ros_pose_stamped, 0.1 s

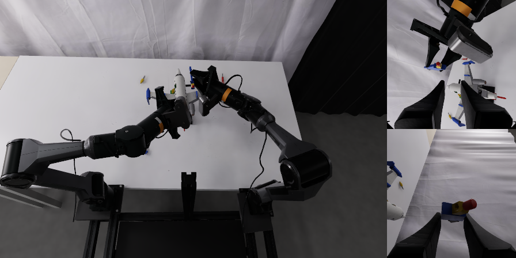R 342 -37 341, 61 79 -7, 3 6 100, 34. L 221 5 351, 80 -48 -36, -54 -29 -79, 23. Camera -191 -29 918, 49 -1 -87, 2 -100 2
right_pose: {position: {x: 0.3424, y: -0.0365, z: 0.3406}, orientation: {x: 0.231, y: 0.692, z: 0.647, w: 0.222}}
right_gripper: {position: 0.0336}
left_pose: {position: {x: 0.2215, y: 0.0046, z: 0.3514}, orientation: {x: -0.586, y: 0.581, z: -0.548, w: 0.133}}
left_gripper: {position: 0.0232}

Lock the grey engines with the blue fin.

right_pose: {position: {x: 0.3246, y: -0.0180, z: 0.3335}, orientation: {x: 0.191, y: 0.712, z: 0.652, w: 0.178}}
right_gripper: {position: 0.0000}
left_pose: {position: {x: 0.2215, y: 0.0044, z: 0.3511}, orientation: {x: -0.587, y: 0.580, z: -0.549, w: 0.132}}
left_gripper: {position: 0.0224}
